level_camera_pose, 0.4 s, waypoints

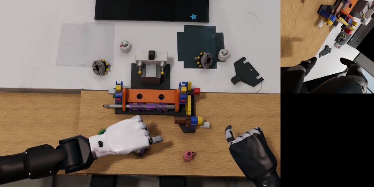R 230 924 231, -5 74 67, -53 -59 61, 44, tips 11 87 164, 11 151 178, -5 101 117, -19 108 113, -38 117 111. L 31 995 234, 57 81 12, 80 -59 10, 34, tips 10 101 158, 11 159 162, 26 112 111, 34 109 111, 57 108 108. Camera 1117, 0 94 35, 100 0 0
R557731308495574567447441561044t500500500i500500500m500500500r500500500l500500500 L508749309557581512580441510034t500500500i500500500m500500500r500500500l500500500

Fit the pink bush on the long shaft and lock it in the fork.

R546734300487547587412453512041i500501500 L481747310579551535538416538040i500499500
